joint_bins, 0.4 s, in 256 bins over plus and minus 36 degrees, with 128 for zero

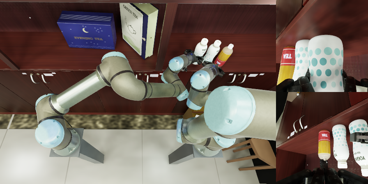R joints 82 -98 156 -205 -120 19, 391 -457 215, 65 -60 -48, 68 74 0, 0. L joints 23 -23 57 -190 -73 -7, 580 -428 97, 61 -68 -40, 74 67 0, 54. Camera -181 1 947, 48 -1 -88, 0 -100 1

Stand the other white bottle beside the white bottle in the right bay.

128 128 128 128 128 128 1 132 138 105 142 122 130 44
